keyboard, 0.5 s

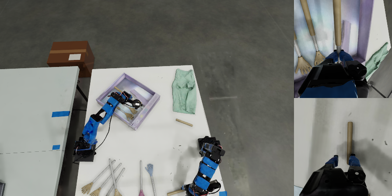R 199 873 -56, -13 97 -19, -25 16 95, 31. L -90 820 446, 34 83 43, 52 -55 65, 8. Camera 911, 1 88 47, 100 -1 0

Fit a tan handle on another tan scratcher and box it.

R> d2 s1 i2 l1 L> a6 f7 w7 k1 q4 l1 x8
